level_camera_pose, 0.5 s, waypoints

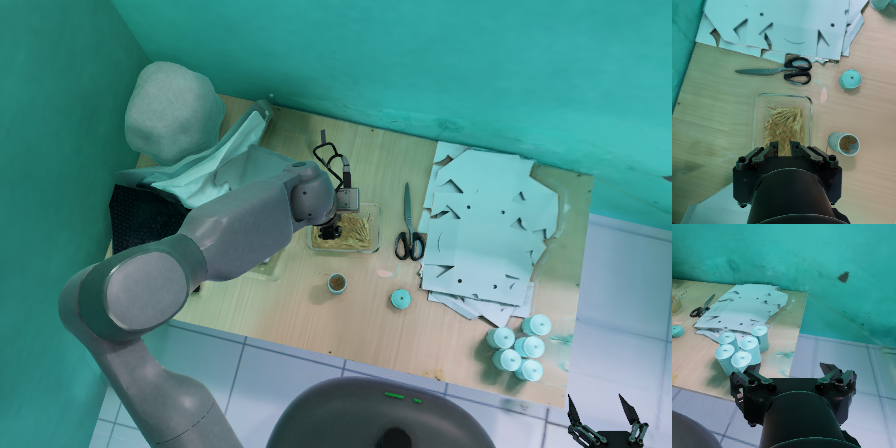R 495 1125 -93, -2 60 80, 100 1 2, 97. L -1 1143 252, 19 98 4, 2 4 -100, 18. Camera 1236, -1 98 22, 100 1 0
R624781227498560580600501502097 L500786313519598504502504400018

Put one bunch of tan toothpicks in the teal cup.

L502792314500600500487500401017
